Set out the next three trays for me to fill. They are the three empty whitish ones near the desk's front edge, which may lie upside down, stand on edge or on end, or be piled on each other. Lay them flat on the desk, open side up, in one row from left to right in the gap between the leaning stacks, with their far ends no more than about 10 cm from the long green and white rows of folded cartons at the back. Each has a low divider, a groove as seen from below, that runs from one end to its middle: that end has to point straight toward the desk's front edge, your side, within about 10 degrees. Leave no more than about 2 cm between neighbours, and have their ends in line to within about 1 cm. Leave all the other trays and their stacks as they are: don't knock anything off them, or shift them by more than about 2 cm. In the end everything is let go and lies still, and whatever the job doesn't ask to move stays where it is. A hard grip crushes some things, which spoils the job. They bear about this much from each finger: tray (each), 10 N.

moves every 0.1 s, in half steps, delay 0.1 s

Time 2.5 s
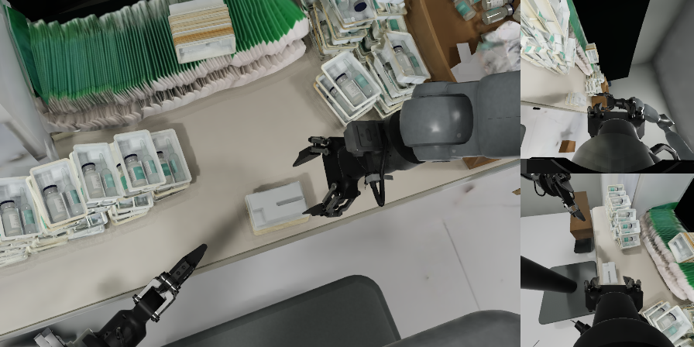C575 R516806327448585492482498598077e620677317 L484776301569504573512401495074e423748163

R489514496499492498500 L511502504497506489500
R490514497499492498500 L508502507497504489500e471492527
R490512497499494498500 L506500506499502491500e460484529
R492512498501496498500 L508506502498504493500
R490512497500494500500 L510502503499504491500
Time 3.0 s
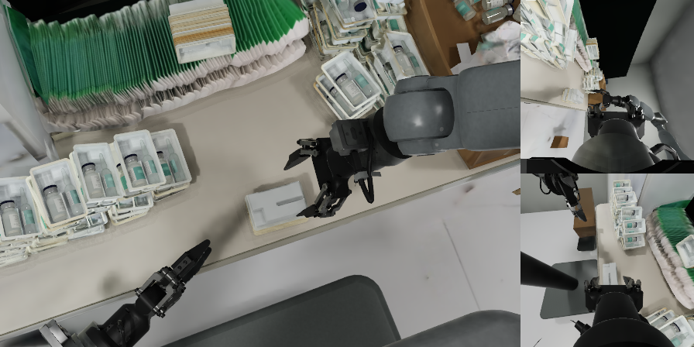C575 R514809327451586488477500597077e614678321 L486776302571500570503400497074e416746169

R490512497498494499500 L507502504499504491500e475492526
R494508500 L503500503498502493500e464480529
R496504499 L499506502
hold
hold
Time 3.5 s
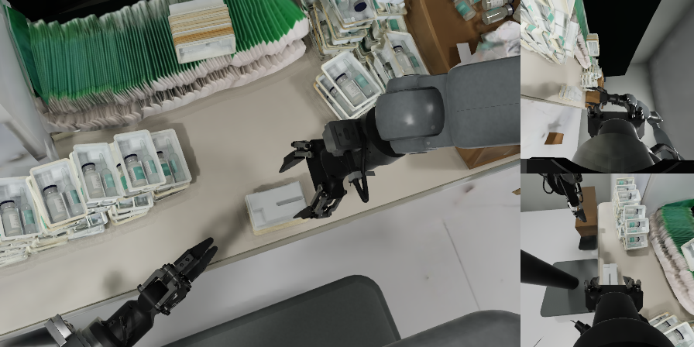C575 R512811326451586486474500597077e611679322 L487776302573497568497400498074e412745174

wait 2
R486516498500502500500
R476528495
R478530491500502500500
R483526493
R487522494
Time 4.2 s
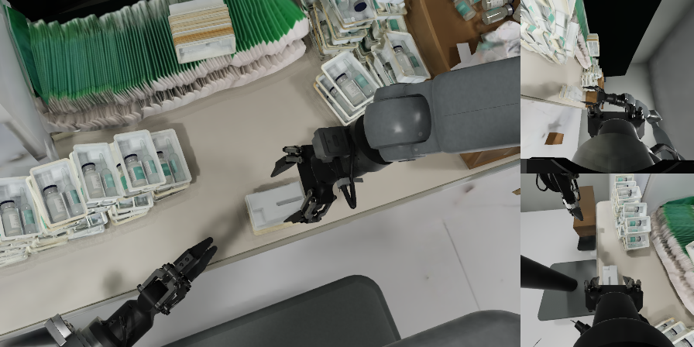C575 R509816326451586487476500597077e608682325 L487777302573497568498400498074e412745174

R489518496
R490514497
R492512498
R494510498
R494510500500500500495
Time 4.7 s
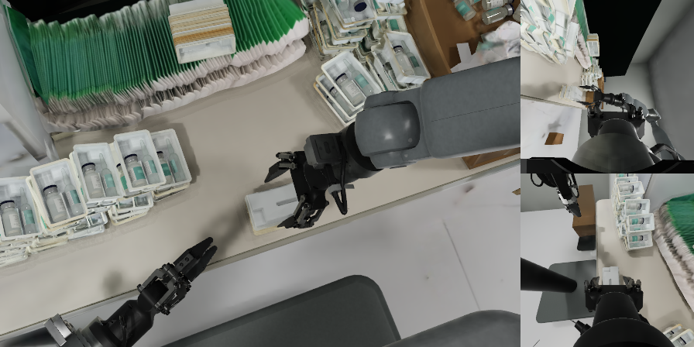C575 R506820325451586487476501597077e604685326 L487777302573497568498400498074e412745174

R494510500500500500495
R494510500500500500495
R496506499500502500495
R499502502500502500495
R500500500500500500495
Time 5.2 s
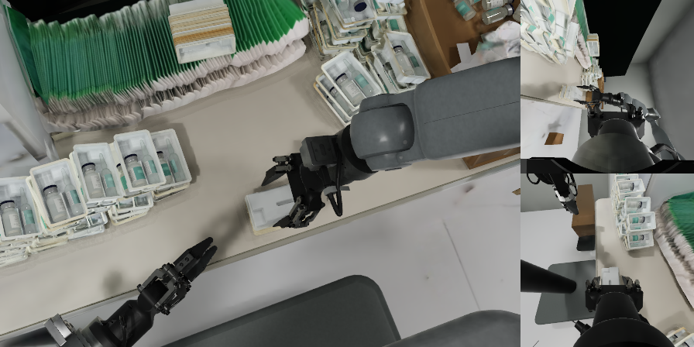C575 R505822325451586487476501597069e603686327 L487777302573497568498400498074e412745174

R500500500500500500495
R500500500501500498495
R502500501501500498495
R500500500500500500495
R500500500500500500495
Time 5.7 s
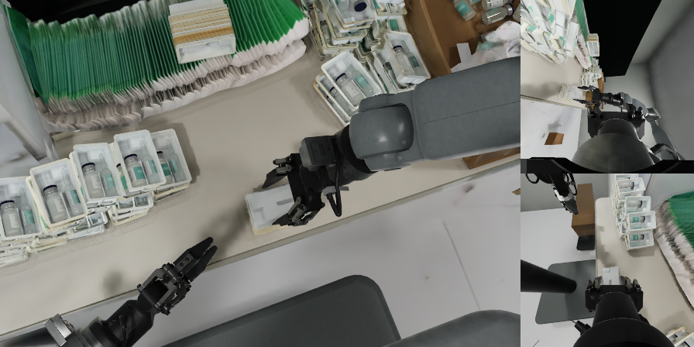C575 R505822325451586487476501597062e602686327 L487777302573497568498400498074e412745174

R500500500502500501495
hold
hold
hold
R502500501500500500508
R502474501 L502500501
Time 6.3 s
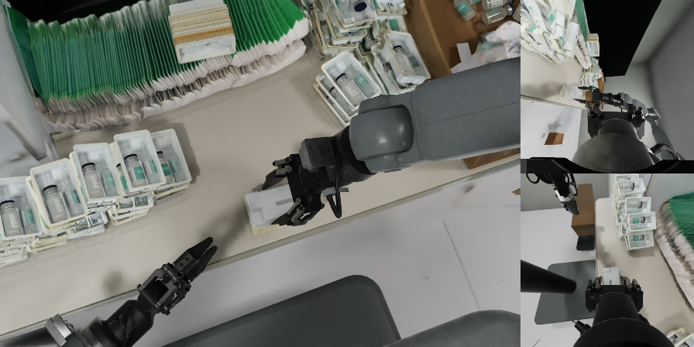C575 R505822324451586488476500597060e603686327 L487777302573497568497400498074e412745174

R499450502 L503500503
R497446503490508505500 L505500504e480488517
R497454503478516510500 L506500506e475484520
R500466506473520513500 L508502502
R499472510473520515500 L507500504
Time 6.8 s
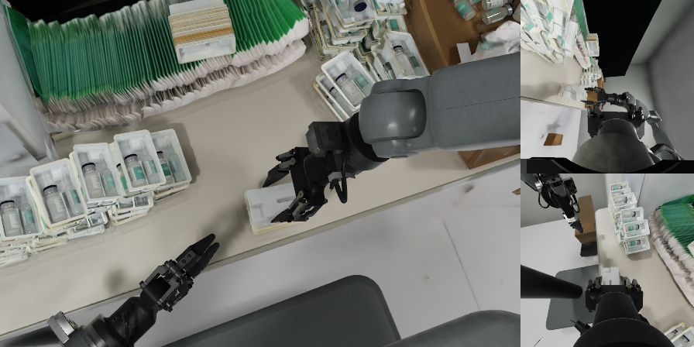C575 R505812323447583482482510598060e609683324 L488776304573496569497400498074e409744176

R501476509473522513500 L506500506
R504476507473522513500 L508498507e486494517
R500474506471522514500 L511500505e483490520
R502476507471522512500 L509500505
R502476507473520513500 L509500505
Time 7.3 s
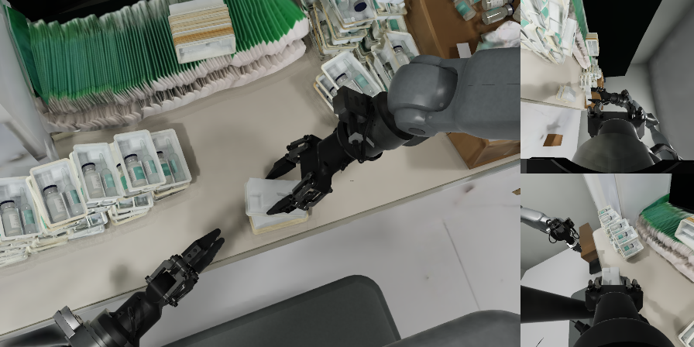C575 R504804324433569473498535594060e617687321 L490776305573497569497400498074e408743179

R502476507473520513500 L510500507
R502478507471522512500 L512500508
R503476505471522514500 L510498509e491498516
R503478505471520512500 L510498509e490498518
R503478505471520512500 L512502508
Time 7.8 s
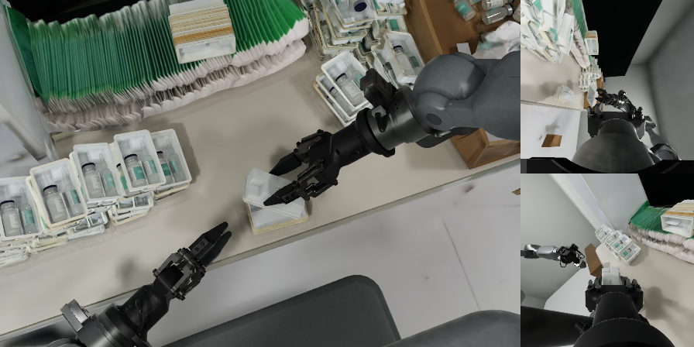C575 R504797325420553471509558581060e622691317 L492776308573496569497400498074e408745182

R503476505471520512500 L512502508
R505478504471522512500 L512500510
R503478505471522512500 L512500510
R503478503471520514500 L512500510e495502515
R503478503471520514500 L510500509e493500517
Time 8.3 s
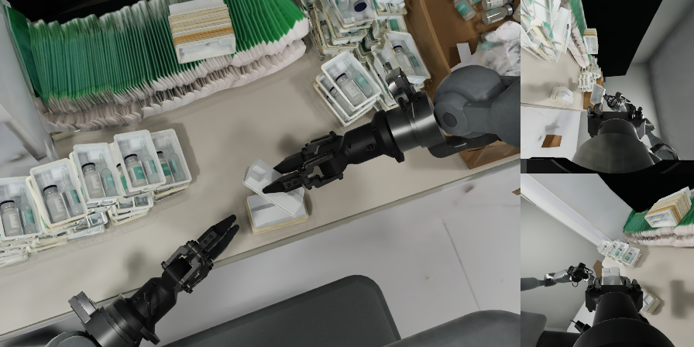C575 R504790326410535475514578560060e627695314 L495776310573496569497400498074e408747184

R503480503469520512500 L510502509
R502478501471520512500 L508502509
R500474500471520512500 L510500507
R502476499471520514500 L508500507
R502474501471520514500 L508500507
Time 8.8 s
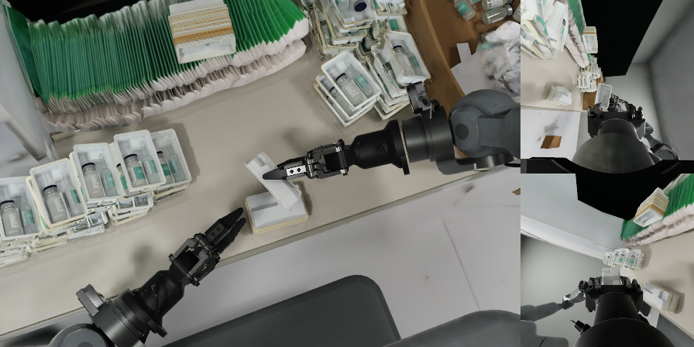C575 R504783328403519486513593535060e631699311 L498776312573497569497400498074e408748187

R502480499472518510500 L506500506
R501480498478514510500 L506500506e495498511
R501484498483512509500 L505502506e492496512
R501492498490506505500
R501492498490506505500 L500502500
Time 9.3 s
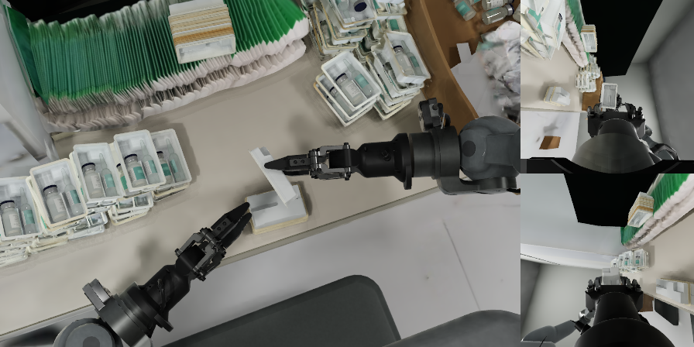C575 R504779329400508497508599514060e634701308 L500776314573496569497400498074e408749189

R499486502486508506500 L500502500
R501486498484510505500 L501502502
R500486500486510506500 L503500503
R501492498493506504500
hold
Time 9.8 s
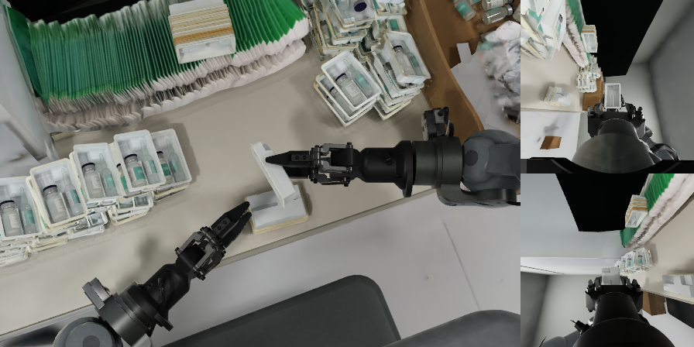C575 R504776329400504504504600503060e635702306 L500776314573497569498400498074e409749189

hold
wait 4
L517498512
L529498521
L529496521502502501500
L521500519
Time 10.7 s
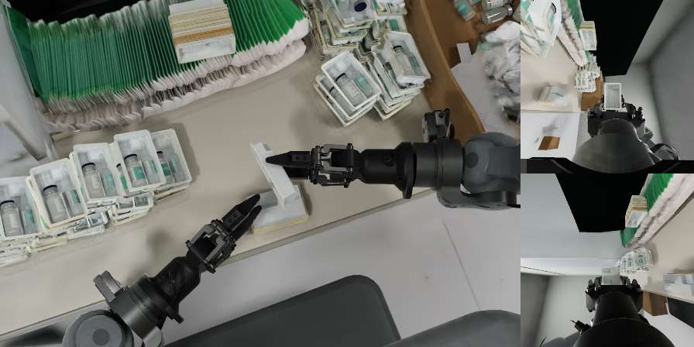C575 R504775329400503504503600502060e635702306 L504775317573497568497400498074e410752191

L516500515
L515502511
L512502510
L509502511
L504502507
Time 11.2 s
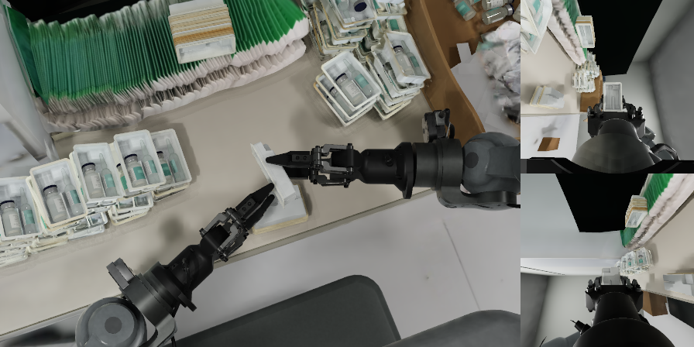C575 R504775329400503504503600502060e635702306 L508775320573497568498400497074e413756195

L505502506500500500495
L508504509500500500495
L508502509500500500495
L503502503500500500495
L498504501500500500495
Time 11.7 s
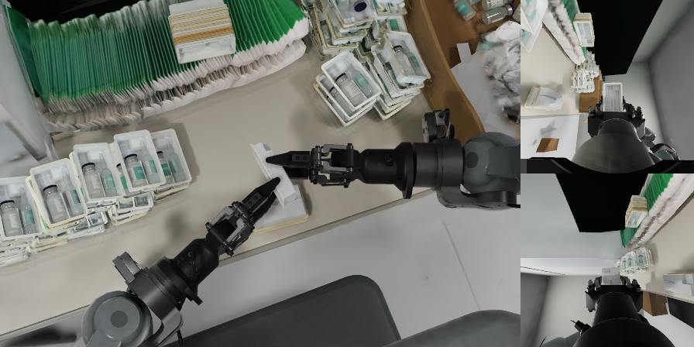C575 R504775329400503504503600502060e635702306 L510775322573496568497400497068e414757197

L498504499499498502495
L500502500499500502495
L501500498500500500495
L498502499500500500495
hold
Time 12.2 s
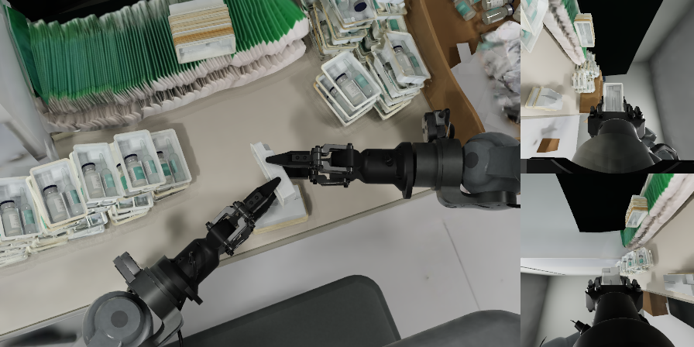C575 R504775329400503504503600502060e635702306 L510775322573497568498400497060e414757197

hold
hold
R500502500500500500516
R500502500500500500516
R500502500500500500511
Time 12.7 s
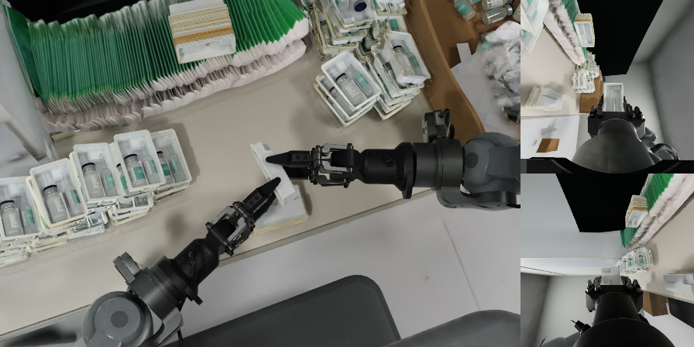C575 R504775329400503504503600502068e635702306 L510775322573497568498400497060e414757196

hold
hold
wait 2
R504500499
R511500499
R515500498
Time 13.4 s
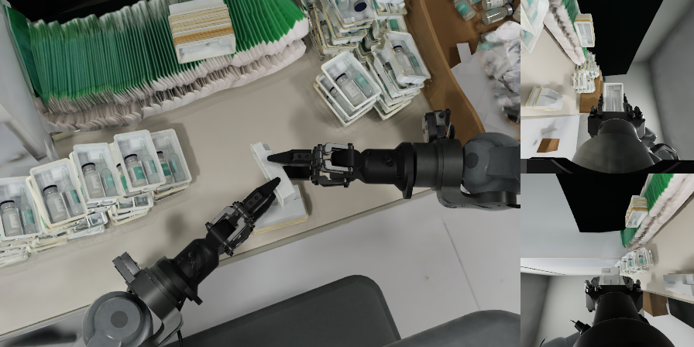C575 R504775329400502504503600503074e635702306 L510775322573497568498400497060e414757196

R519500500
R521498500 L482502484
R521500500 L463504470
R523500501 L462518482493502517500
R525500501 L470528501487502529500
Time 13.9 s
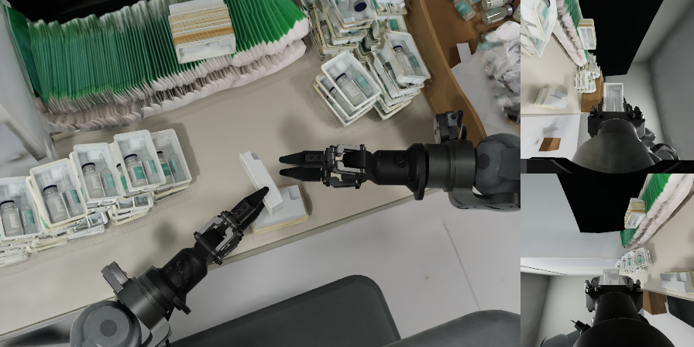C575 R509775328400502504503600502074e638701304 L505778319573500568500400499060e411754194

R527500502499504502500 L476520516488502532500
R525500501499508502500 L483522520488504532500
R524502497498510501500 L486522525488504532500
R523500492498510501500 L485524527488504532500
R523502492498510501500 L490526526488504532500
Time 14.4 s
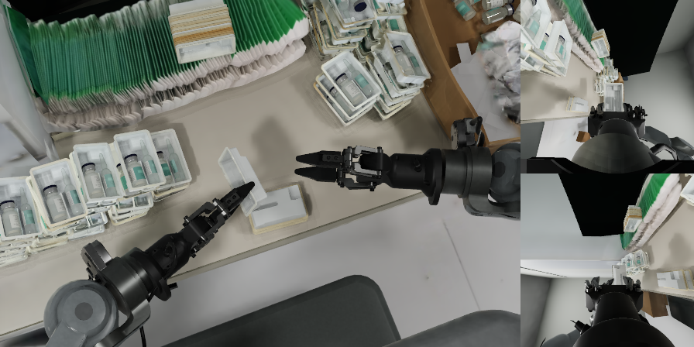C575 R514775329400501509501600502074e641700300 L498787323570531564531406512060e406749199

R523502492497512503500 L493526529488504532500
R522502490499512504500 L496524528488504532500e494498561
R523502486498510501500 L493524529488504532500e494496567
R521502486498510501500 L493526531488504532500
R522502490499510502500 L495528530486504531500
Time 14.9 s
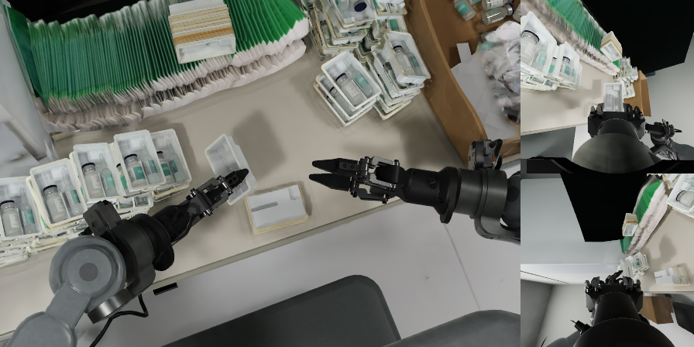C575 R520775327402499519499600501074e644700295 L494796330557559557558422522060e405748213

R519504485497510503500 L493530529486504531500
R519504485497510503500 L491528531488504532500
R518504482498510501500 L491530531486502533500e514490586
R519504485498512501500 L491532529486502533500e516484591
R520502483497510503500 L490530533488504534500
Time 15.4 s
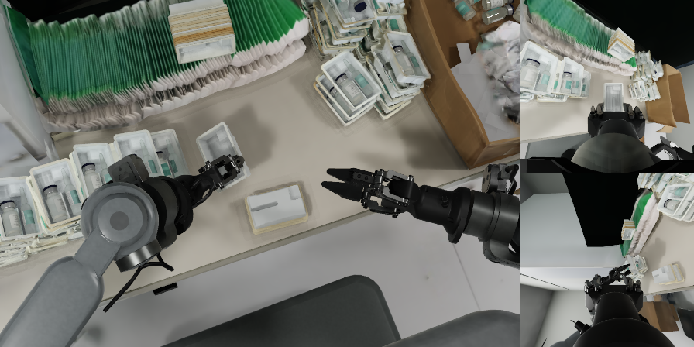C575 R524776324404497528497600501074e646701292 L491804337537581546579447529060e409749232

R518504482497510503500 L489534530486504533500
R517506484498510501500 L491532529486504531500
R516504482498510501500 L489534528486502533500
R517504486498510501500 L490534524486502531500e531466585
R513504485497508503500 L494528521488504526500e523456576
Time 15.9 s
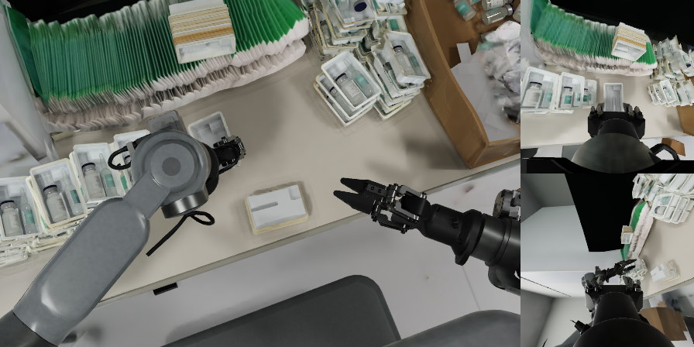C575 R529776321407495537495600501074e647701291 L488813344512593534592477532060e418747252

R510502488499506502500 L486522519491502522500
R503502490 L495514511496500511500
R502500494 L501514502496502507500e503470530
R504500495498502501500 L498514501495500509500e502460536
R506500495 L496510507497500510500
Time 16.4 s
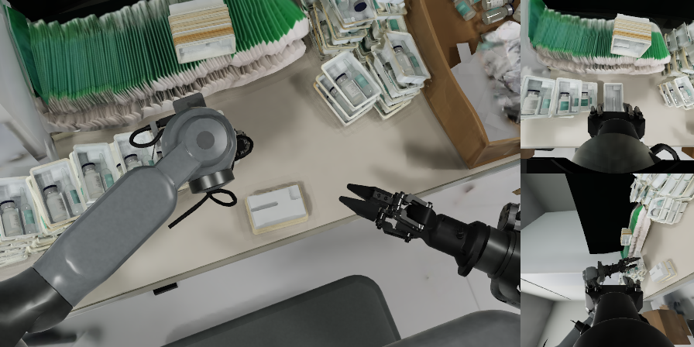C575 R530777319409495540494600500074e647702290 L486818347499596528594492532060e422740264

R504502495 L501512504498502508500
R503500497500502500500 L499514502497502510500
R504500495 L501512502497502510500e510470530
R504500495499502502500 L501510502498502506500e505462531
R503500497 L496504505
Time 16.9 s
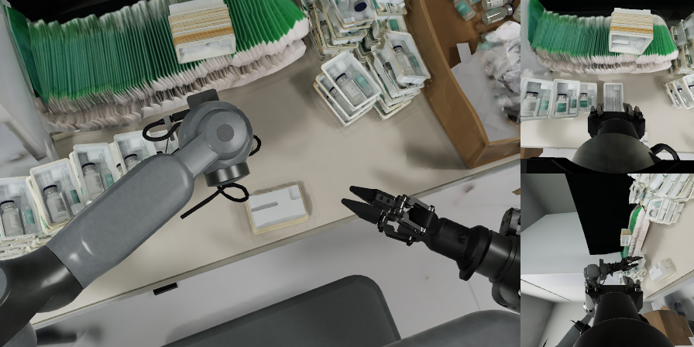C575 R531777319409494542494600500074e647702290 L486821347493596525595499531060e424735270

hold
L504500499
L504500499
L504500499
L504500499
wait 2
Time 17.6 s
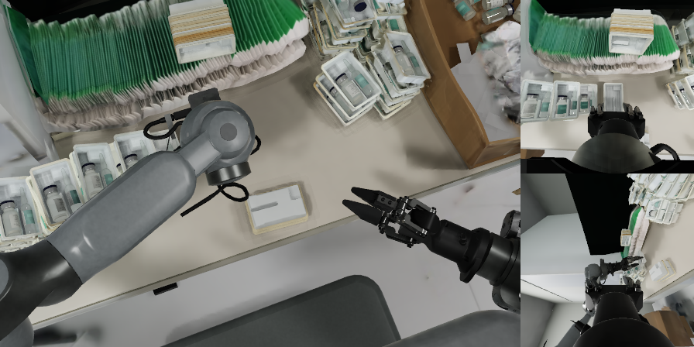C575 R532777318410494542493600500074e647702290 L485822348492596525595500531060e424733271

hold
L498514499
L498526499498502499500
L495530496
L494526498e502492507
L496522499e501488509
L495516503
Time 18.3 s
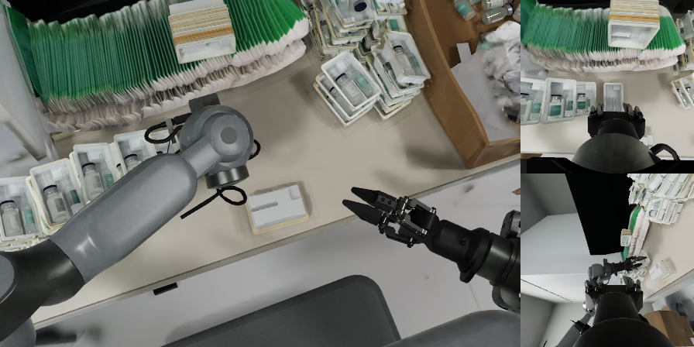C575 R532777318410494542493600500074e647702290 L486827347493597524595500530060e425733272

L496514501
L498512501
L498514499
L498514499
L498510499500500500506e503494505
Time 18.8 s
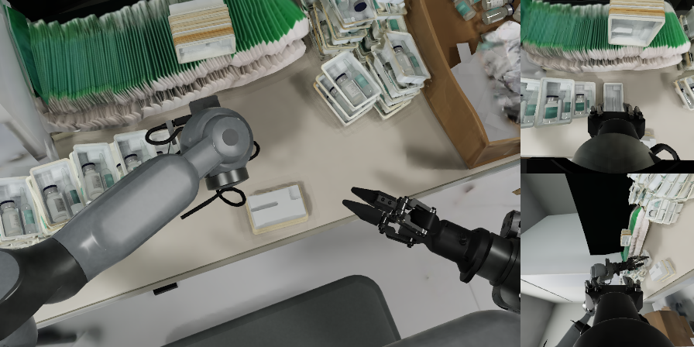C575 R532777318410494542493600500074e647702290 L485830348492597525595500530060e426733272

L498504499500500500506e500492506
hold
hold
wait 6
L501474496
L502448494
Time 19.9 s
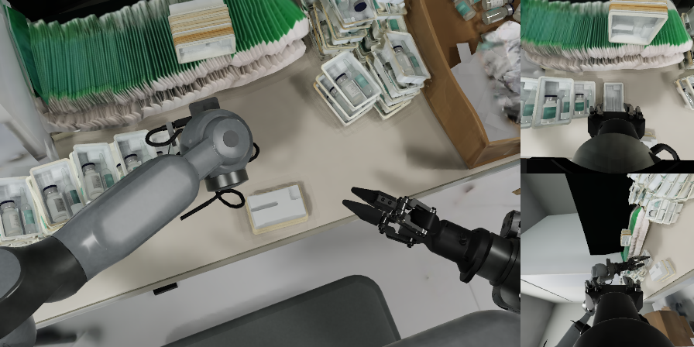C575 R532777318410494542493600500074e647702290 L485831347492597524595500530065e425732273

L506440494502516499500
L510446488505530497500
L512456483507536496510
L515462479507538496510
L515466473505538497507e465450491
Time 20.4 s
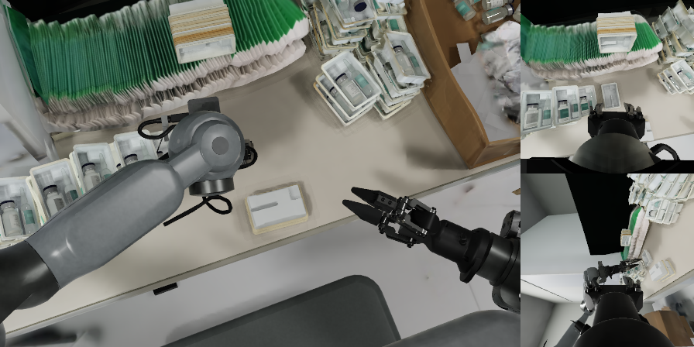C575 R532777318410494542493600500074e647702290 L487818345500596529599497510070e418725271

L515466473505538497500e468442496
L510464474507538498500
L513468471507538498500
L516470469507538498500e475446492
L518470468505538497500e478436497
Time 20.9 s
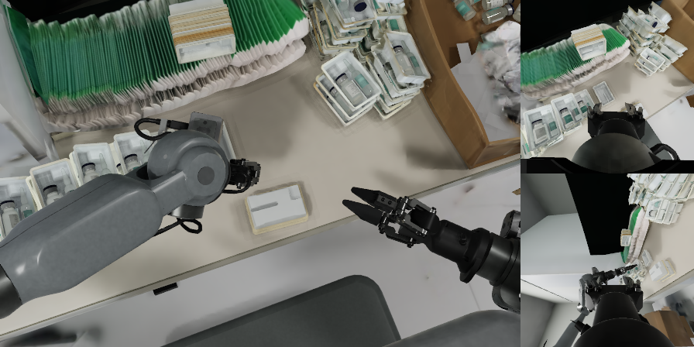C575 R532777318410494542493600500074e647702290 L491810338513594532597495475074e410714268

L511468470507538498500
L512472468507538498500
L515474465505538497500e487444494
L516474467505538497500e492436500
L514478469506536500500
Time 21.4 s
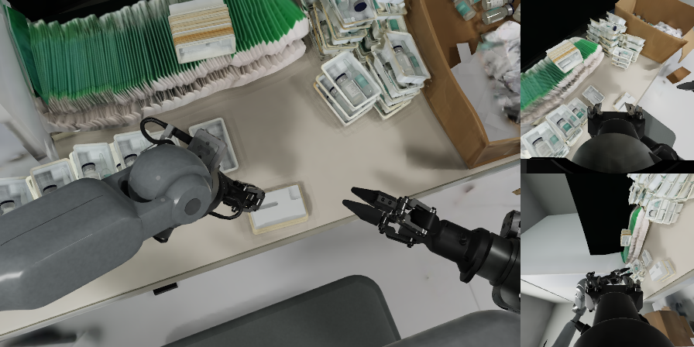C575 R532777318410494542493600500074e647702290 L496802331528591530582494443074e405701266

L516484463505536497500
L516504463505538497500
L510522474507536498500e510456514
L506536481505536497500e523454526
L495542494506536500500
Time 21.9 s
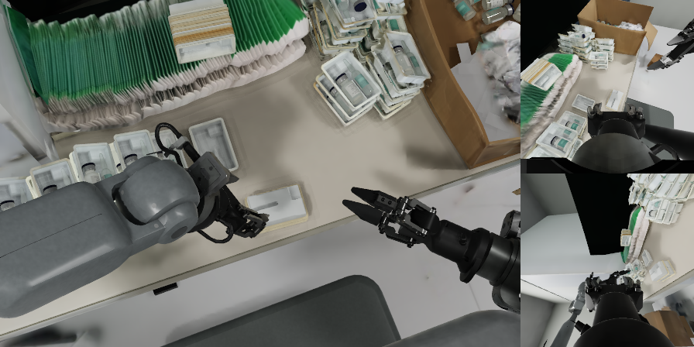C575 R532777318410494542493600500074e647702290 L501802323541588524557496418074e405692266

L489544501504532499500
L494538500504528499500
L495530503504522499500e519494520
L498526499502514501500e518496518
L495522503501508502500
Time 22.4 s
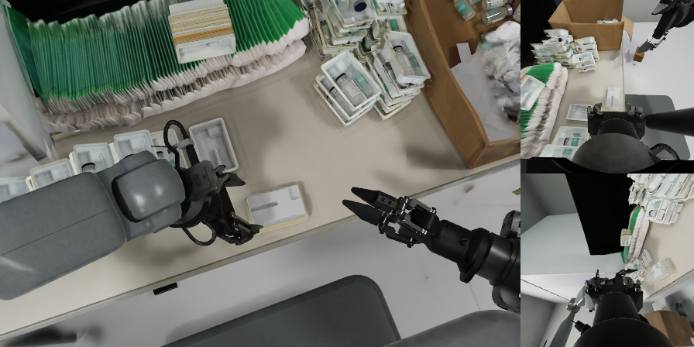C575 R532777318410494542493600500074e647702290 L500811322547587517534499406074e410690271

L498516501500508500500
L498518499500508500500
L500518500502506501500
L501518498501506498500
L501512498
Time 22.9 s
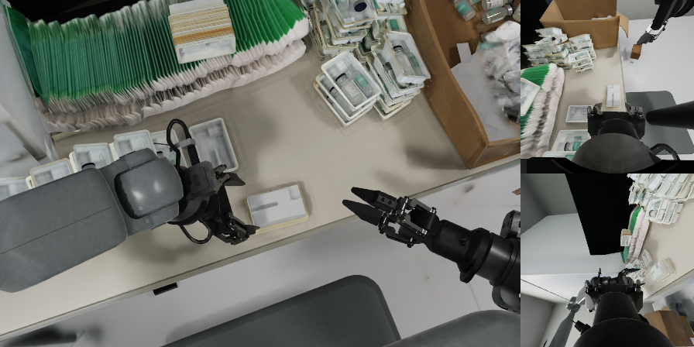C575 R532777318410494542493600500074e647702290 L500815323549586514528500404074e412691273

L498508501
hold
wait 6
L512516502502502501500
L520528504
L520530502500502500500
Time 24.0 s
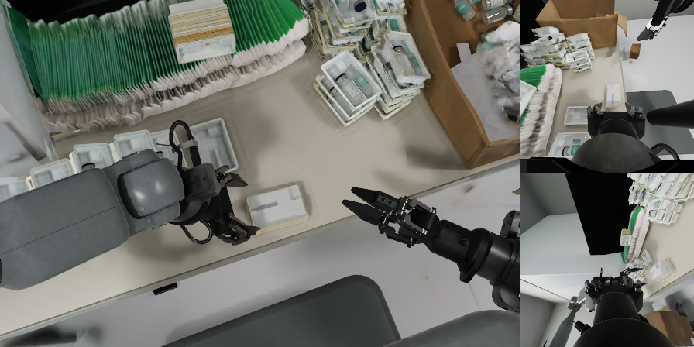C575 R532777318410494542493600500074e647702290 L501818323549586514526501403074e413693275

L513524506
L511520505
L509516505
L509514505
L507512504
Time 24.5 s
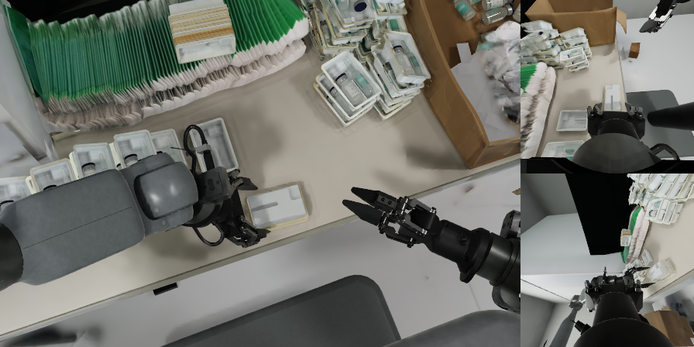C575 R532777318410494542493600500074e647702290 L504824323549586513525500403074e417697278

L505506504
L505506504500500500495
L507508504500500500495
L508508502500500500495e499518498
L503502503500500500495e495514494
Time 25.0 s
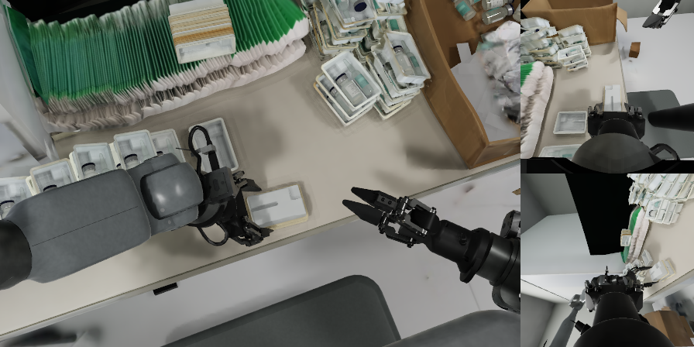C575 R532777318410494542493600500074e647702290 L506827324549586513525501403070e418700279

L499498502500500500495
L496498505500500500495
L497498503500498500495
L497498503500498500495
L500500500500500500495
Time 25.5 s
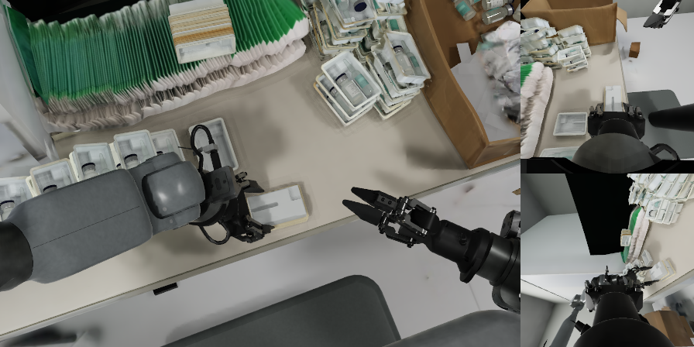C575 R532777318410494542493600500074e647702290 L506827324549586513525501403063e418701278

L500500500500500500495
hold
hold
R498500501 L500474500
R495500503 L500448500
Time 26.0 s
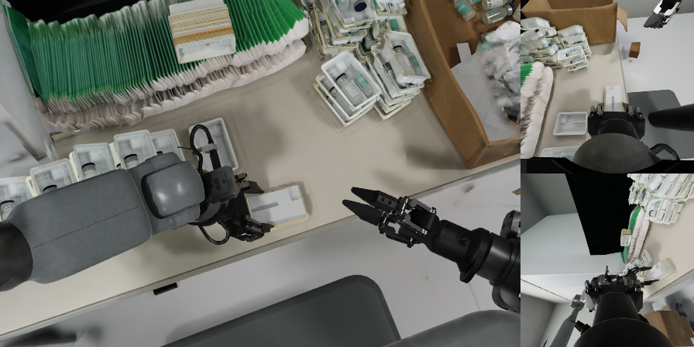C575 R531777318410494542493600500074e647702291 L506826324549586513525500403060e417701278

R493500504 L502444501493492489500
R493500504 L504456499487484479500
R492498506 L498468499484480476500
R490498505 L500470500483480474500
R488498505 L499472502483478474500e466530460
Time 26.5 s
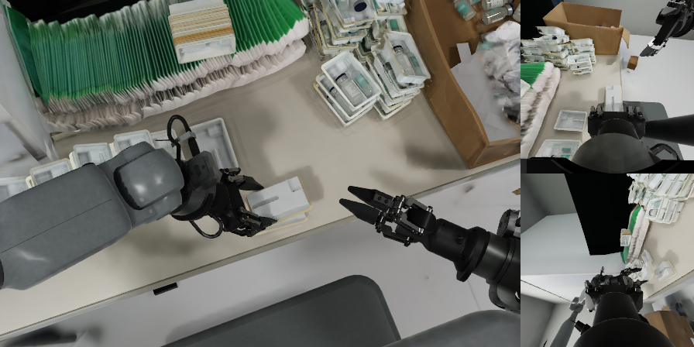C575 R530777319410494542493600500074e647703291 L507814323559580511535486407060e411698272

R488498505 L497472503482476476500e466532460
R488498507 L500472500482478476500
R488498507 L500472500483478474500
R488496507e501504496 L499472502483478474500
R486496506e501504496 L498474501482478476500
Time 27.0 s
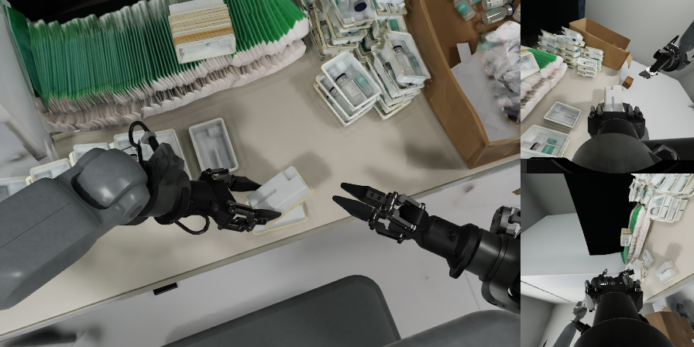C575 R528777320410494542493600500074e646704293 L507806323574566512546462420060e404705263

R488498505 L499470502482478476500
R488500505 L498472499483478474500
R486498506 L498472499483478474500
R483498507 L499474498482478476500
R483498507 L499472498482480476500e483530459
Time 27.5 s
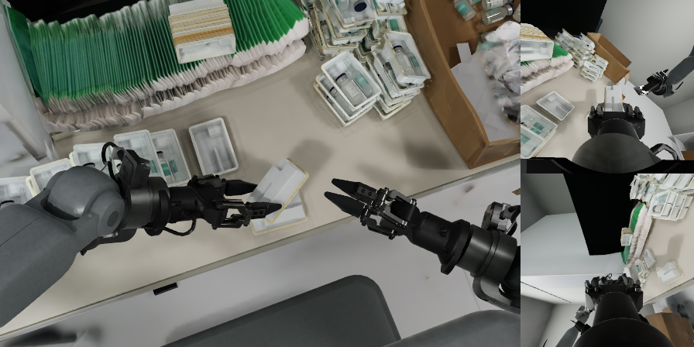C575 R525777321410494542493600500074e645705293 L507799323585550519549439438060e399710255

R483496507 L501470496483480474500e486532458
R483496507 L501472496481478473500
R483496507 L502472494481478473500
R485496508 L501470496483480474500
R485496508 L501470496483480474500
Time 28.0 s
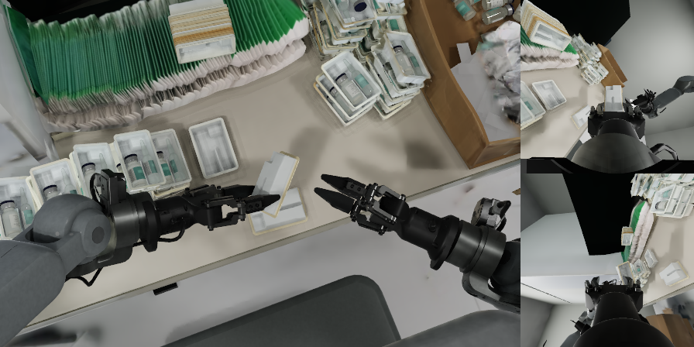C575 R521777323410494542493600500074e643706295 L507791323590533529542419460060e395716245

R486496506 L501470496483478474500
R486496506e501508496 L502472494482478476500
R488498507e502508494 L502472494482480476500
R490498505 L504470495483480474500
R495502503 L503484497490488484500e497518474
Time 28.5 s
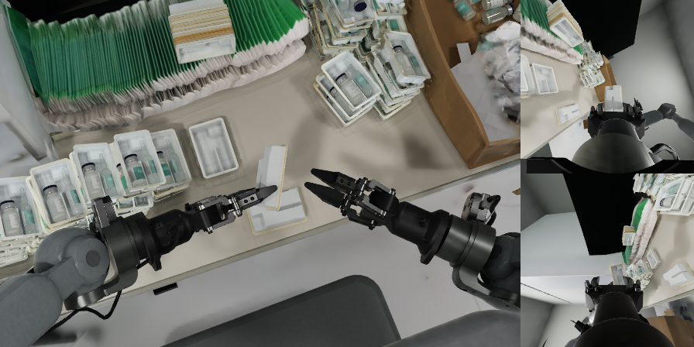C575 R518776325410494542493600500074e643707296 L507783323589517543528406481060e393719237

R493500502 L504486495491490487500e497516474
R493500502 L501480498488486484500
R493500504 L500484494488488484500
R497500503 L501490496494494492500
R497500503 L500492500496494493500
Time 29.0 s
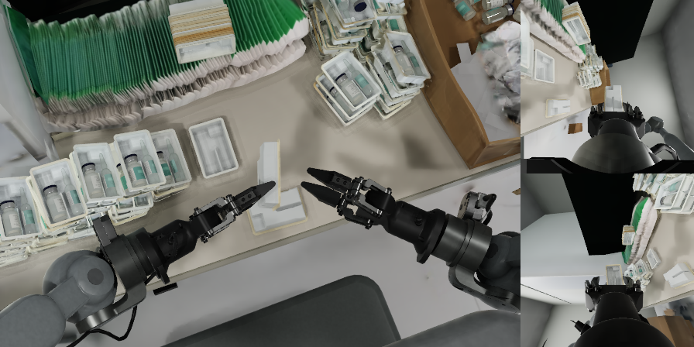C575 R517776325410494542493600500074e642708296 L507779322585510551516402492060e393722231

R497500503 L500488500495492490500
R495500503e505504491 L501488496491490489500
R495500503e505506491 L501486498491490489500
R499500502 L501488496494492492500
L501496498
